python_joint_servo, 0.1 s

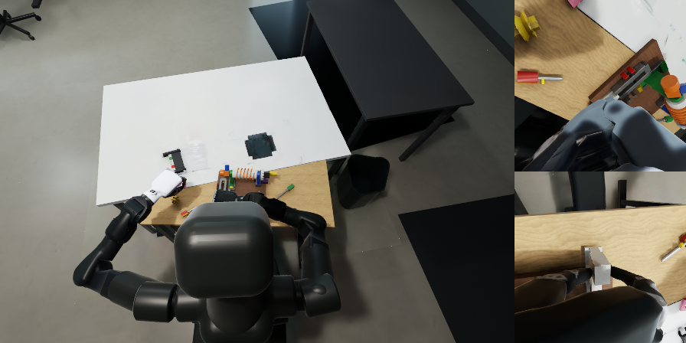R joints -47 -15 54 -5 -50 -13 34, 362 100 61, 0 23 -97, 8 97 23, 16, tips -22 108 163, -23 146 180, -27 98 112, -46 102 113, -63 103 107. L joints -24 59 -18 -21 33 -6 -20, 431 236 158, 8 -49 -87, 69 -60 40, 0, tips 47 119 156, 48 146 158, 42 111 103, 62 113 95, 77 117 89. Camera -27 -37 1125, 47 -3 -88, -4 -100 2
right.servo_j([-0.828, -0.265, 0.935, -0.096, -0.865, -0.230, 0.596])
right.gripper.move(0.016)
right.move_thumb(-0.022, 0.108, 0.163)
right.move_index(-0.023, 0.146, 0.180)
right.move_middle(-0.027, 0.098, 0.112)
right.move_ring(-0.046, 0.102, 0.113)
right.move_little(-0.063, 0.103, 0.107)
left.servo_j([-0.420, 1.037, -0.308, -0.367, 0.572, -0.103, -0.354])
left.gripper.move(0.000)
left.move_thumb(0.047, 0.119, 0.156)
left.move_index(0.048, 0.146, 0.158)
left.move_middle(0.042, 0.111, 0.103)
left.move_ring(0.062, 0.113, 0.095)
left.move_little(0.077, 0.117, 0.089)

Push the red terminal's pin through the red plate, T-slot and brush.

right.servo_j([-0.865, -0.282, 0.971, -0.069, -0.839, -0.215, 0.560])
right.gripper.move(0.000)
left.servo_j([-0.426, 1.038, -0.308, -0.369, 0.570, -0.101, -0.359])
left.move_thumb(0.047, 0.118, 0.156)
left.move_index(0.048, 0.145, 0.158)
